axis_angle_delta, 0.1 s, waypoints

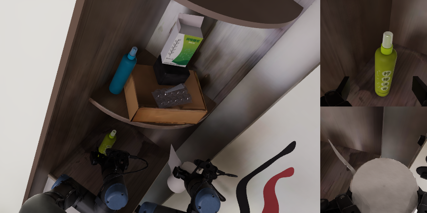R 331 -512 302, 63 -31 -71, -45 -89 0, 74. L 490 -244 190, 84 -17 -52, -20 -98 0, 87. Camera -125 197 1415, 51 -44 -74, -22 -90 38

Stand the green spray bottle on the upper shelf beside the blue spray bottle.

right position: -0.2 -0.1 0.5; rotation: -0.26 0.19 0.95 1.1; gripper: 3.3
left position: 0.1 -0.3 -0.2; rotation: -0.46 -0.70 0.55 0.1; gripper: 8.7
